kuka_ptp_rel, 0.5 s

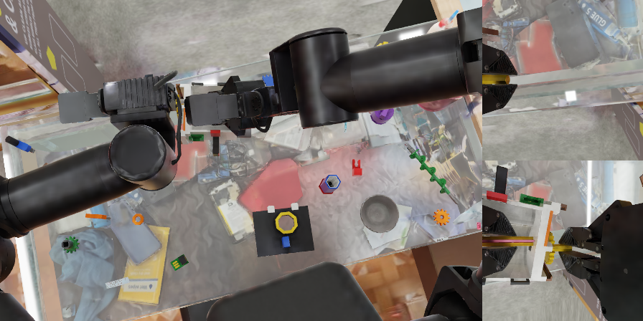R joints 52 -156 -44 -116 -89 22 -4, 455 12 78, 33 41 -85, 94 -12 31, 12. L joints -81 35 -88 -119 165 -75 78, 479 105 76, 24 -5 -97, 96 -14 24, 11. Camera 167 23 961, 20 -5 -98, -24 -97 0

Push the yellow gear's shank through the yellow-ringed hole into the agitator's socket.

R: PTP_REL {A1 0.08, A2 0.06, A3 -0.12, A4 0.06, A5 0.04, A6 0.16, A7 -0.11}
R: GRIP(0.0)
L: PTP_REL {A1 0.02, A2 0.13, A3 -0.03, A4 -0.24, A5 0.02, A6 -0.08, A7 0.06}
L: GRIP(0.0)
